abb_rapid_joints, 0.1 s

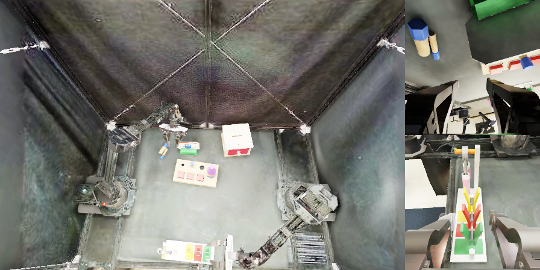R joints 45 14 22 -85 41 -68, -249 -18 152, 6 86 -51, 100 -7 0, 46. L joints 55 34 -14 -22 104 -16, 259 184 108, -64 4 -77, -27 -95 18, 39. Camera -231 -4 1239, 44 2 -90, 3 -100 -1
T_ROB_R: MoveAbsJ [44.5,14.4,21.7,-84.6,40.8,-67.9], vmax, fine, tool0;
T_ROB_R: g_MoveTo 45.9;
T_ROB_L: MoveAbsJ [54.6,34.1,-14.2,-21.6,103.9,-16.3], vmax, fine, tool0;
T_ROB_L: g_MoveTo 39.4;

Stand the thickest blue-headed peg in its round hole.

T_ROB_R: g_MoveTo 46.0;
T_ROB_L: MoveAbsJ [57.5,31.3,-9.7,-17.7,100.7,-7.8], vmax, fine, tool0;
T_ROB_L: g_MoveTo 40.5;
